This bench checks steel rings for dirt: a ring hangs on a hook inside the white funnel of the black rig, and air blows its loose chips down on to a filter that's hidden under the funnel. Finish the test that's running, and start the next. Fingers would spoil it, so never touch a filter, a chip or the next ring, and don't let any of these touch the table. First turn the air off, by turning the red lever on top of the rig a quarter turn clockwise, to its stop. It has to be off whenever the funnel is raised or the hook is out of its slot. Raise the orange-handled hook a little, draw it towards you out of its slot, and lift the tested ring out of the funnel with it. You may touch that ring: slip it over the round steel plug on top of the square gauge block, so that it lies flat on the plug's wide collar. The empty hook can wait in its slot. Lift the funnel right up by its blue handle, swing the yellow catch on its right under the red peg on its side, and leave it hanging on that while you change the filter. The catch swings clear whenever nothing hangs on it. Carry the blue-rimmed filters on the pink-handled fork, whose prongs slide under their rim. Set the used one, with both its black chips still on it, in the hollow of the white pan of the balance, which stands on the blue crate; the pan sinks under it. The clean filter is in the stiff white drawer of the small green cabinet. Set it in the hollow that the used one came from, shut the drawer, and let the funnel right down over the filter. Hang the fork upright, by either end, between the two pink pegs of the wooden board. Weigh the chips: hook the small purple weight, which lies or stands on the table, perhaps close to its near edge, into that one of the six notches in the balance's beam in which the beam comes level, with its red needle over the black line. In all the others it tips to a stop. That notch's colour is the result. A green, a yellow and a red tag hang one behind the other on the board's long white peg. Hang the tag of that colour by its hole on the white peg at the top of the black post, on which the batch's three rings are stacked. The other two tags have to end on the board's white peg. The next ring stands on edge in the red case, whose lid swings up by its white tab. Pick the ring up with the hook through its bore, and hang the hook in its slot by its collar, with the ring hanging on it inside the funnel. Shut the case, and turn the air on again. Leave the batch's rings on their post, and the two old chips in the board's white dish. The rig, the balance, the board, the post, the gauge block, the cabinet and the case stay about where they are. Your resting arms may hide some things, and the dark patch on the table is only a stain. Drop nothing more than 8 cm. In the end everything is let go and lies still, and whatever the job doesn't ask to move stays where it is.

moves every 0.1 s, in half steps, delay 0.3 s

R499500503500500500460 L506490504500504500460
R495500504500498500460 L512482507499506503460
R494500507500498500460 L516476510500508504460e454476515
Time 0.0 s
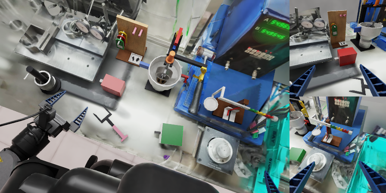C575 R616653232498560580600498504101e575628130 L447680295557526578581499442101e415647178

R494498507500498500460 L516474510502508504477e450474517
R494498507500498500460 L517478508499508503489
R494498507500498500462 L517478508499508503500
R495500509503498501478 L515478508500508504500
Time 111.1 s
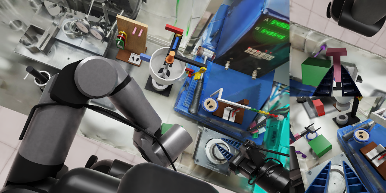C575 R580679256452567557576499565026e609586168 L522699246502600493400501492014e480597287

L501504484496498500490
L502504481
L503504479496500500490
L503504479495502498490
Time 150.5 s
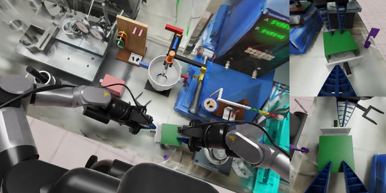C575 R548708264448585509514499599026e614610213 L525713271583548471467500406000e417637284

R503506496 L516496497
R503506496 L508494498
R503506496 L494494501
R503506496 L481496502501502502500
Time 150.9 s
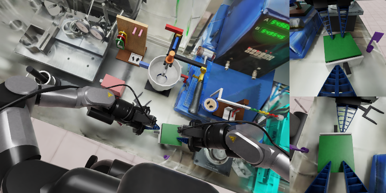C575 R548708264448585509514499599026e614610213 L529713271583547471467500406000e419639285

R503506496 L473496504502504504500
R503506496 L473494504504508505500
R503494496 L484492503505508502500
R503482496 L492492502504508500500
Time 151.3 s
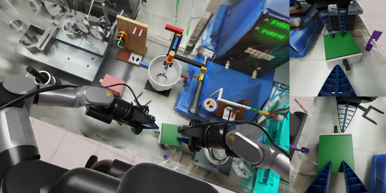C575 R548708264448585509514499599026e614610213 L526713271582548470466500406000e418638285

R501472497 L495494498503508501500
R500468500 L495496503503506501500
R501468502 L495496503503506501500
R501468502 L495496503504506500500
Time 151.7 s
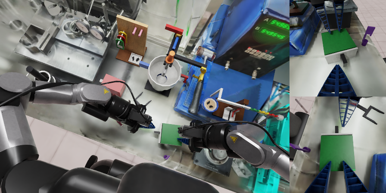C575 R549706263448585508514499599026e614608212 L523712272580550467461502408000e417635286

R500468500 L495496504504506500500
R500476500 L495496503502506499500
R502478495500494496500 L493494503504510500534
R503478488499490494500 L492492506506512499534
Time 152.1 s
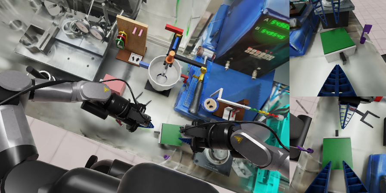C575 R549699263448585508514499599026e615605211 L522711272578551465457504410000e417633287

R505474487502488495500 L493492508507514501524
R506474484502488495500 L491492509507516501505
R502482490503492496500 L494492507506512499500
R503488488502490495494 L490492507509518500500
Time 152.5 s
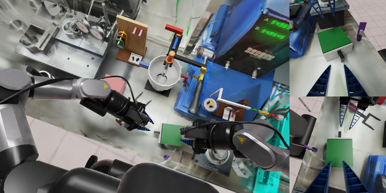C575 R549695261450587505508499600026e615602210 L519711273575553460450507414033e418631287

R506488480501486493494 L484486508513530500500
R503490488503492496500 L493488510509518500500
R503492488502490495500 L493490508509518500500
R506492480503486492500 L481488507513530500500
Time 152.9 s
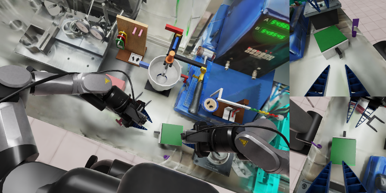C575 R550692258453588502501499600022e615600208 L517709274570556454440511421034e419629289

R507490477503484492500 L482484513517534499500
R509490476501484493500 L482486513518534500500
R507492477501484493500 L483488510518534500500
R507494477503484492500 L483488510518534500500
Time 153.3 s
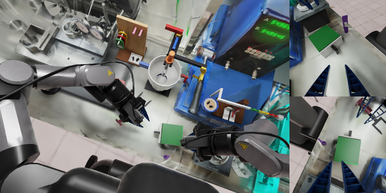C575 R551691254457590499492497600020e615598207 L513707276560560447426517435034e423626291

R508496474503484492500 L483492510521534501500
R510498473501486493500 L483492510523532502500
R510500473501488493500 L484494508523532502500
R509502476501488493500 L483496506522532501500
